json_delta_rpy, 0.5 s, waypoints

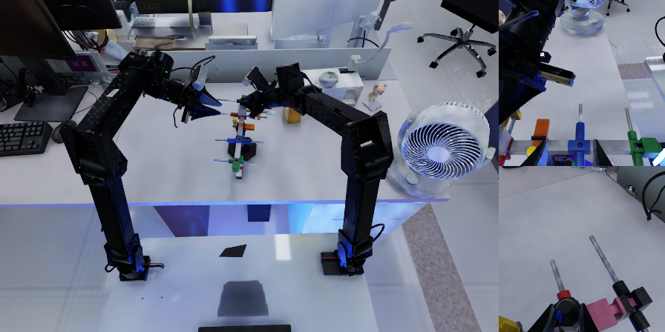R 467 -19 198, 40 79 -46, 88 -47 -5, 17. L 368 59 269, -10 -91 -40, -99 10 1, 30. Camera -195 -25 835, 54 0 -84, -3 -100 -1

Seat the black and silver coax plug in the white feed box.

{"right": {"position": {"x": 0.1, "y": 0.7, "z": -0.9}, "rotation": {"roll": 0.0, "pitch": 1.5, "yaw": -18.9}, "grip": 0.00}, "left": {"position": {"x": 0.0, "y": 0.0, "z": -0.2}, "grip": 0.36}}
